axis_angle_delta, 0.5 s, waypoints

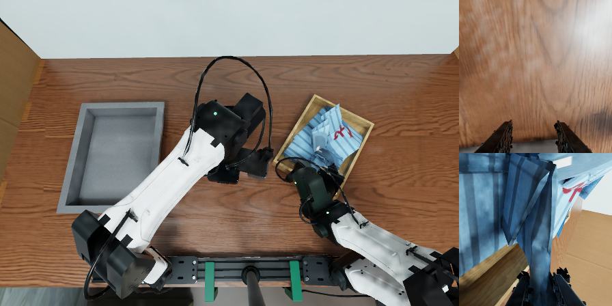R 277 -246 81, 71 -51 -48, 47 -17 87, 12. L 241 59 194, -1 0 -100, -99 13 1, 26. Camera 64 35 799, 35 3 -94, 1 -100 -3

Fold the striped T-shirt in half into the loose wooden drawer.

right position: 0.0 0.0 0.0; rotation: -0.47 -0.49 0.74 0.5; gripper: 0.0
left position: 0.0 0.0 0.0; rotation: 0.50 0.80 0.34 0.6; gripper: 2.7
